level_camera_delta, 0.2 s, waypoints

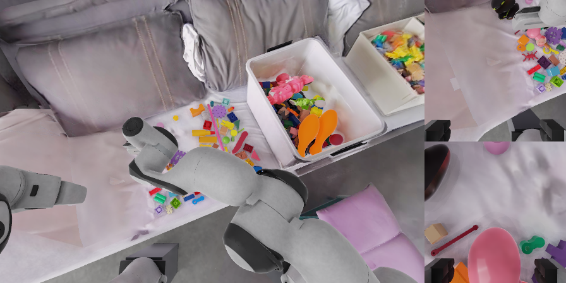R -244 818 261, 0 100 3, 100 0 8, 71. L -407 527 46, -1 100 1, 100 1 -3, 78. Camera 849, 0 94 35, 100 0 0

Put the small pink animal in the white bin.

R500521501499501500499 L500501500
